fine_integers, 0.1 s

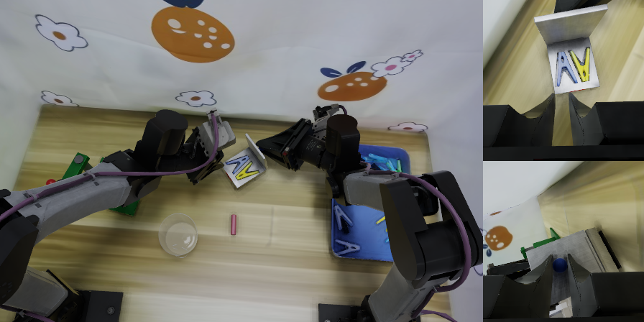R 367 -75 76, 52 77 -37, -19 -32 -93, 17. L 319 23 80, 39 -72 -57, -88 -48 -1, 16. Camera 8 -34 862, 37 1 -93, 5 -100 1
36704,-7550,7564,-18925,5555,-3980,1674,31919,2298,7976,20841,-12455,10988,1610

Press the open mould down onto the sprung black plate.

36526,-7495,7144,-18847,5731,-3703,0,32470,1618,7188,20370,-12675,10813,1513
